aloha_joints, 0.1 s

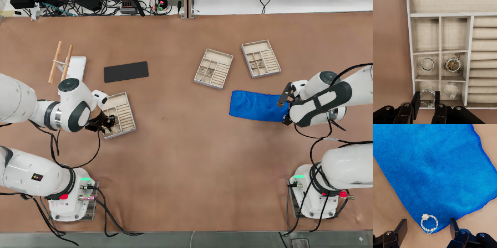R joints -3 2 12 -172 1 174 -49, 303 -476 16, 0 0 -100, 83 -55 0, 68. L joints -18 -8 -11 -174 -17 161 -29, 240 399 41, -11 -4 -99, 30 -96 0, 26. Camera -113 14 1035, 35 1 -93, -1 -100 -1
[-0.310, -0.139, -0.196, -3.035, -0.301, 2.814, -0.503, 0.29, -0.046, 0.032, 0.201, -2.995, 0.018, 3.036, -0.849, 0.76]

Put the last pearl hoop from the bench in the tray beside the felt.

[-0.310, -0.146, -0.198, -3.042, -0.299, 2.811, -0.506, 0.00, -0.046, 0.032, 0.201, -2.995, 0.018, 3.036, -0.849, 0.76]
